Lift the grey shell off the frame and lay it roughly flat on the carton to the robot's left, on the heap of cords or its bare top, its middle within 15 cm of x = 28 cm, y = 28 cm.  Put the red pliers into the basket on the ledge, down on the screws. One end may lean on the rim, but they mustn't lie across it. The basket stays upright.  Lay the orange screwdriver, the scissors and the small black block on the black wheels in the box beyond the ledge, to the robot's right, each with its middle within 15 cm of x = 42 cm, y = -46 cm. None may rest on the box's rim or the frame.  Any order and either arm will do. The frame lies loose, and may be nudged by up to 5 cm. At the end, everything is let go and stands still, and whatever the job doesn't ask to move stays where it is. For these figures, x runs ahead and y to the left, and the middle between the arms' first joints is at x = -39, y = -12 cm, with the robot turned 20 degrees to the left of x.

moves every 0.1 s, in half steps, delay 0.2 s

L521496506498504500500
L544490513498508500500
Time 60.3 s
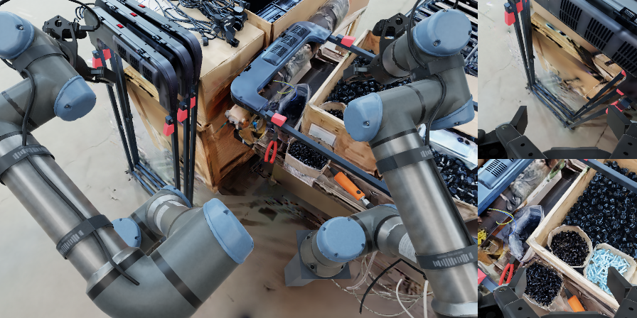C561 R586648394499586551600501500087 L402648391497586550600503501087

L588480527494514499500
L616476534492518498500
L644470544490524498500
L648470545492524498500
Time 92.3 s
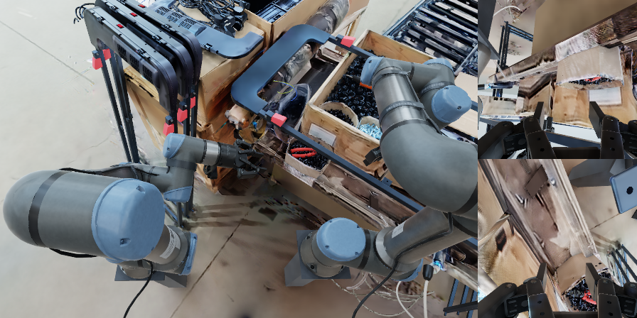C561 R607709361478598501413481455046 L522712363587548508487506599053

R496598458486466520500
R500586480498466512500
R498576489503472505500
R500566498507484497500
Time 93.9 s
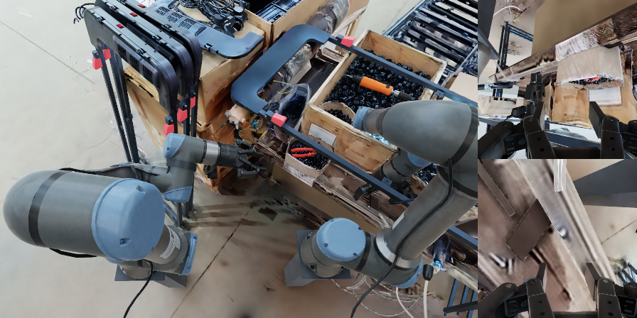C561 R612750349478597495410478463046 L522712363587548508487506599053

R524498492500542488500
R520496494500534490500
R515498497499528494500
R508498500499514496500
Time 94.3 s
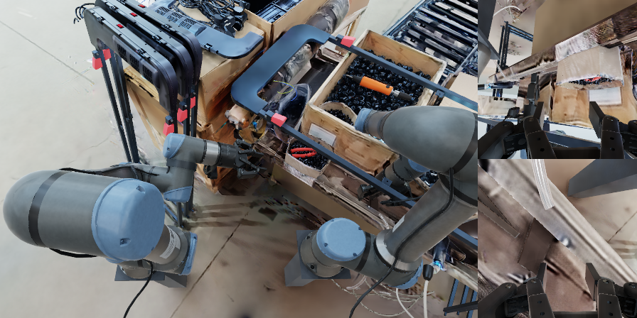C561 R616750348485599499402485489046 L522712363587548508487506599053

R504498501500506498500
hold
hold
hold
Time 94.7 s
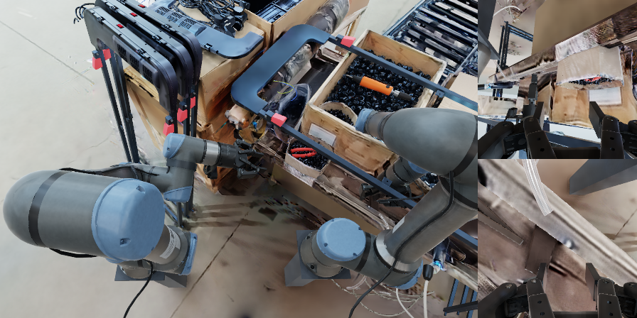C561 R618750348487599499401487498046 L522712363587548508487506599053

hold
R508498500501510496500
R517496497500522492500
R532496494499538485500
R538498493497546481500
R538514495499544484500
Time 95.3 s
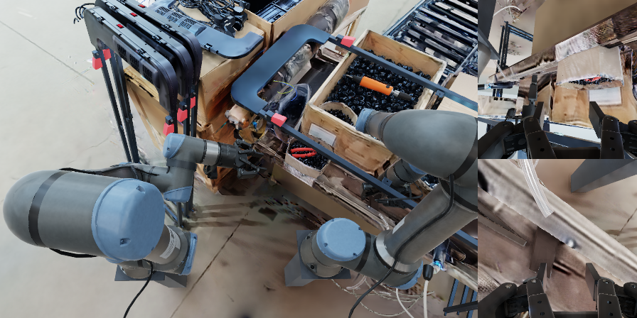C561 R620749347490600500401490506046 L522712363587548508487506599053

R529526497498538487500
R514536501499520494500
R504536501498510498500
R498526500
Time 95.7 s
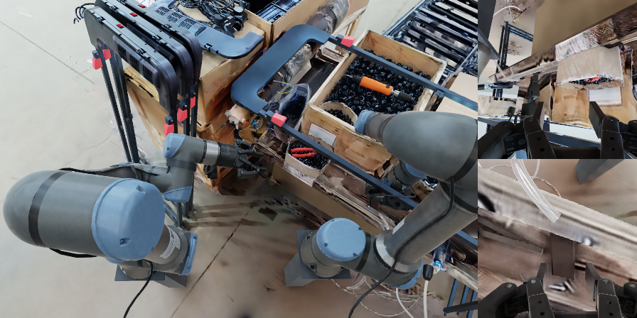C561 R626752347500600501405499531046 L522712363587548508487506599053

R500514500
R500504498500500500460
R500502500500500500460
R500500500500500500460
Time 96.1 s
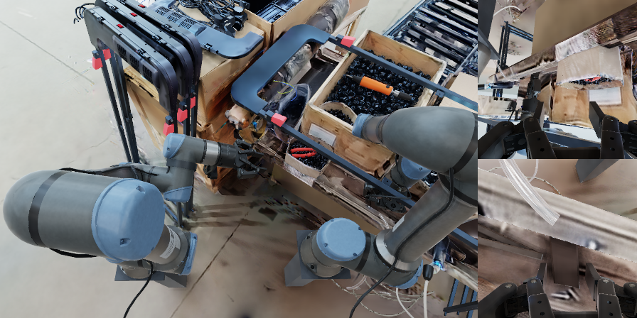C561 R626755347500600501406500533045 L522712363587548508487506599053

R500498500500500500470
R500488500500500500471
R500476500500500500471
R500472502
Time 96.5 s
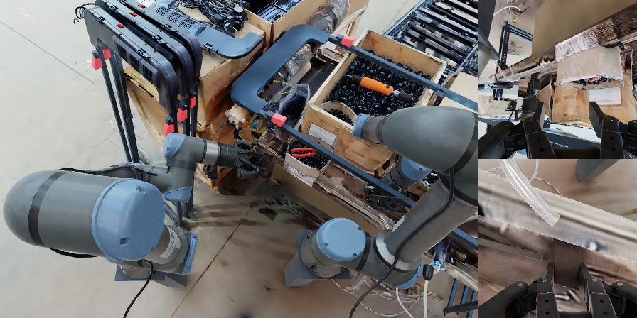C561 R626756347500600501405500533029 L522712363587548508487506599053

R500474502
R500486502
R500492500
hold
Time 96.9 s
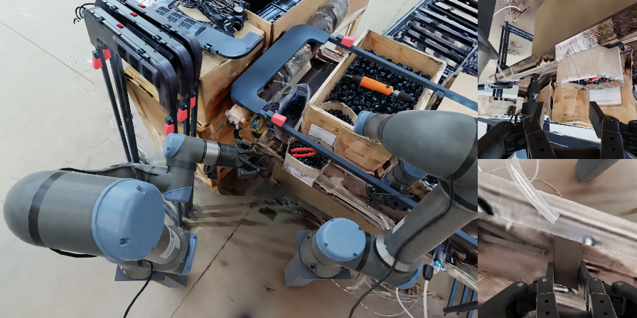C561 R626752347500600501406500533029 L522712363587548508487506599053

hold
R489500504498486502490
R480502506497472504490
R465502512496450509490
R459504513496440511490
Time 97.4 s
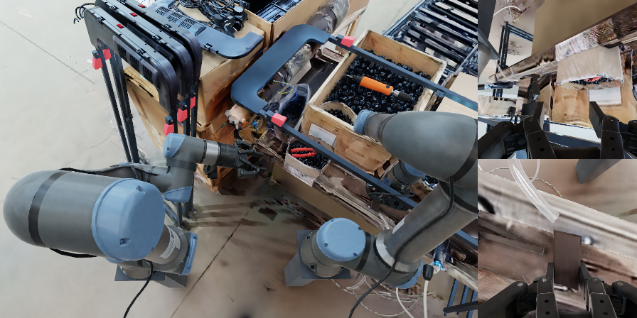C561 R625751347500600500404500529029 L522712363587548508487506599053

R455502514495432515490
R457502514495430515490
R463498513497434518490
R467498512499438516490
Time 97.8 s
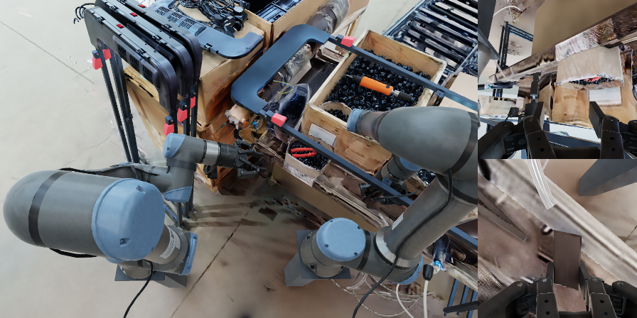C561 R618751349493600497401493492029 L522712363587548508487506599053

R476494510501448516490
R478492508501454515490
R480486506499462514490
R481484504500464512490
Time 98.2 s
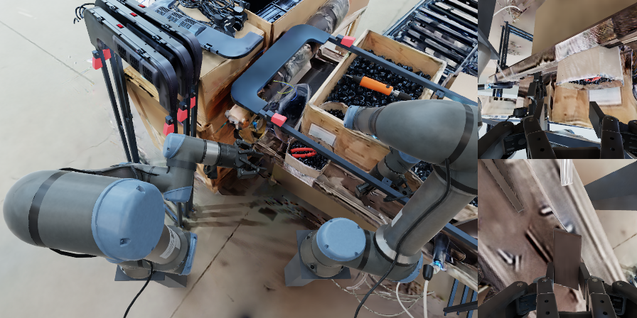C561 R612750351485599492411483457029 L522712363587548508487506599053

R481470504499466514490
R479458502501468515490
R484440501499478516490
R488432498497486514490
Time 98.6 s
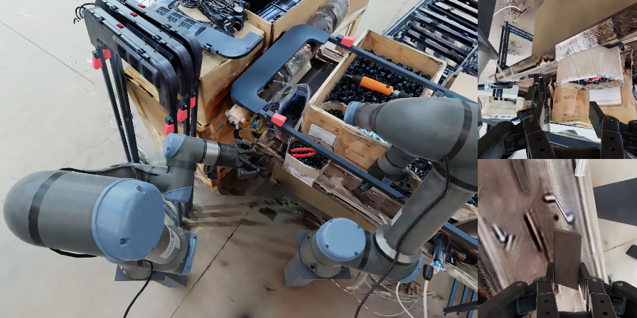C561 R609746352479597488425476438029 L522712363587548508487506599053

R492416500493504513490
R489408504492516511490
R486394522494532501490
R481392533496538491490
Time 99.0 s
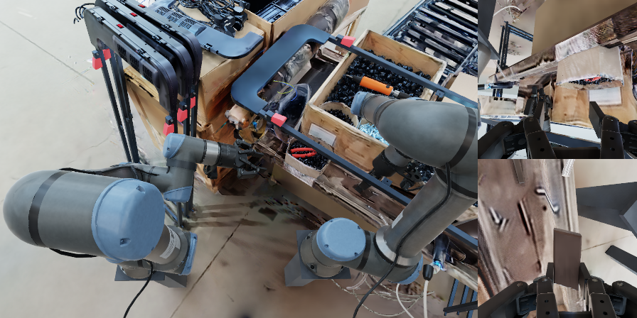C561 R606734352471594484431468435029 L522712363587548508487506599053

R483394558503530484490
R486400573507518483490
R495410591511504484490
R498414595509500483490
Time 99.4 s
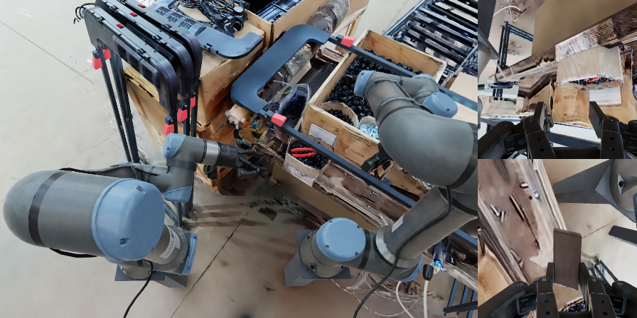C561 R604715359473596489418471450029 L522712363587548508487506599053

R508426609509496483490
R510434620509494483490
R517460636511492484490
R521480645511492486490
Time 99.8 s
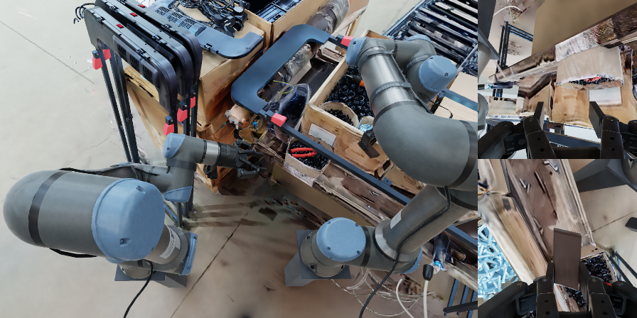C561 R604700377483598495416483449029 L522712363587548508487506599053

R524510651512492488490
R526524650512494490490
R525542647514494492490
R525548647514494492490
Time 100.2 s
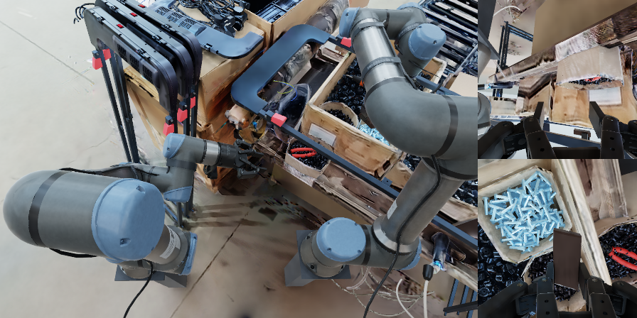C561 R608697403492600502417494444029 L522712363587548508487506599053

R523556645514494492490
R526560641514494492490
R522570630513496494490
R520578620511496494490
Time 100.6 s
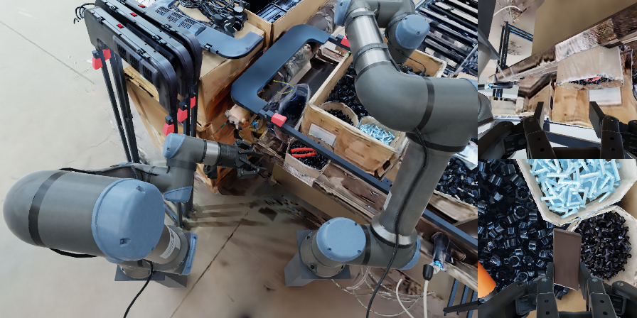C561 R612705429496599511419503441029 L522712363587548508487506599053

R514584584507498495490
R509584557
R502570523
R500556512
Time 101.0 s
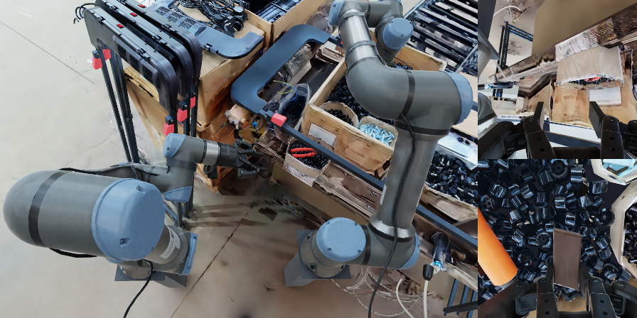C561 R615718448499599517421510440029 L522712363587548508487506599053

R500528502502500500514
R500516502502500500513
R500506500500500500513
R500500500500500500508
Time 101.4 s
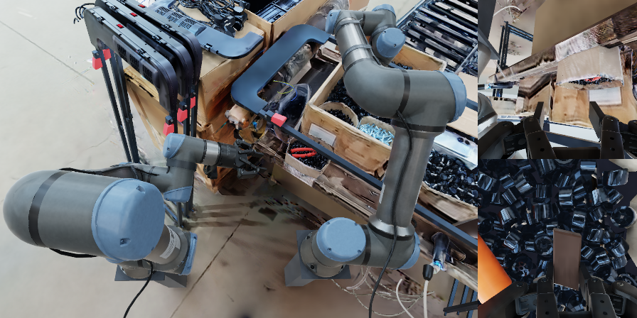C561 R616727450499598518421510440031 L522712363587548508487506599053

hold
hold
hold
hold
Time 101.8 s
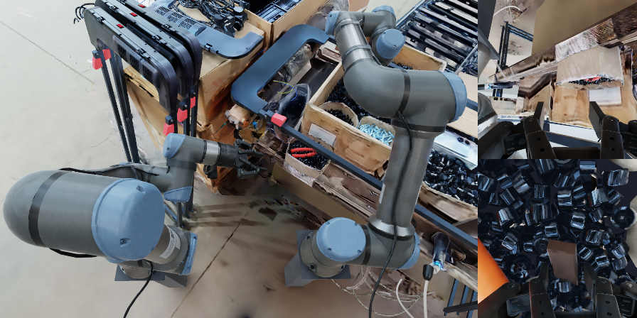C561 R616727450499598518421510440042 L522712363587548508487506599053

R501474496
R500448490
R496414455498506502500
R492402425493512505500
R487408386488522508500
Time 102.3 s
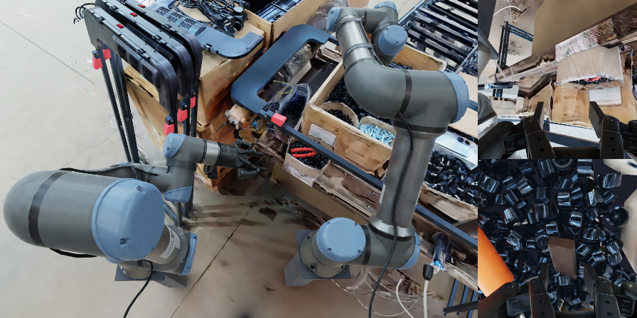C561 R615721449499598518421510440042 L522712363587548508487506599053

R484424371488528510500
R481440354486532508500
R479444353486532508500
R480452352484530507500
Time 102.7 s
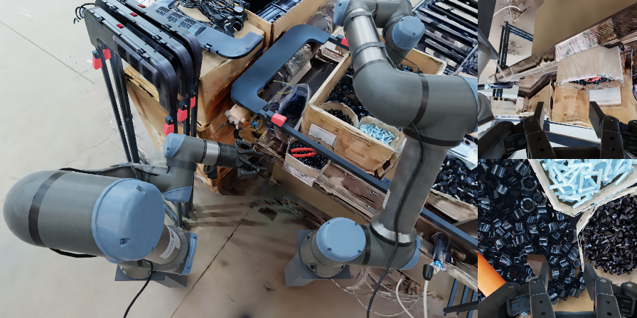C561 R613706429497599512413503451042 L522712363587548508487506599053

R478456351484530509500
R478468347482530509520
R477478345482528509520
R477504355482524509519
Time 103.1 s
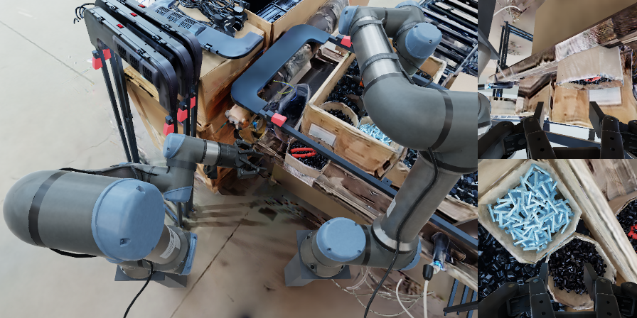C561 R610698406494600504406496466042 L522712363587548508487506599053

R479520366484520511506
R485544387483512515500
R491554400484506517500
R494574413486498522500
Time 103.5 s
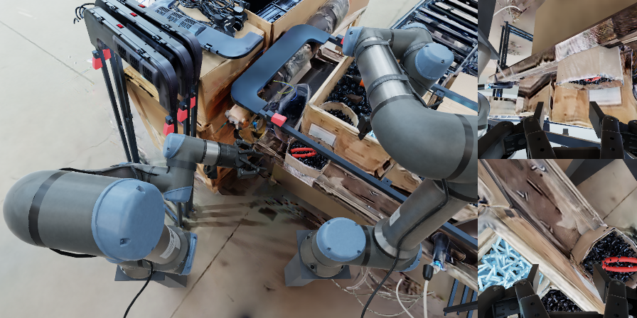C561 R605698377487599494402486483062 L522712363587548508487506599053

R494584413485496524500
R497594418488482528500
R499598422490470531500
R501590441500452531500
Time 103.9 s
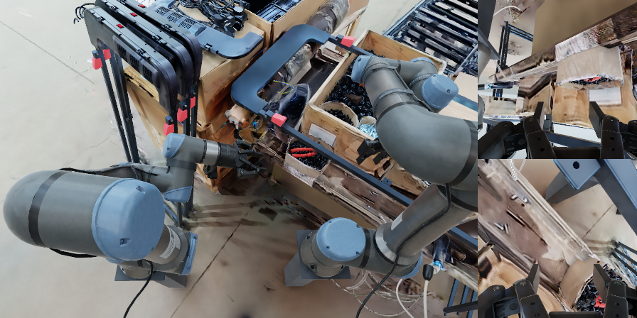C561 R604711361474595485405471484061 L522712363587548508487506599053

R502580456507442530500
R503572476517442519500
R501574486520450512500
R500574500524466501500
